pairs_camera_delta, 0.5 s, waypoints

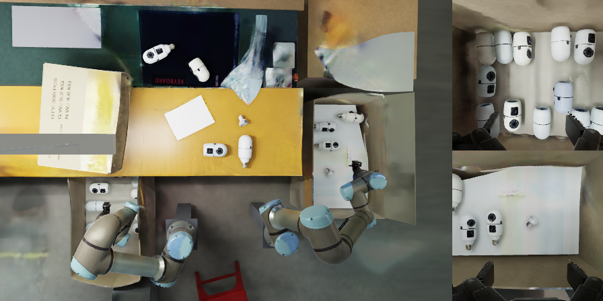R 648 125 2126, -9 -4 100, -1 100 4, 87. L -649 344 2266, -8 -14 99, -1 99 14, 79. Camera 2660, 8 4 -100

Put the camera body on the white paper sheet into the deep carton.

R: position x=+0 y=+0 z=+0 rotation rx=+0.0 ry=+0.1 rz=+0.0 grip=+1 | L: position x=+75 y=-87 z=-160 rotation rx=-3.0 ry=+0.2 rz=-0.2 grip=+5
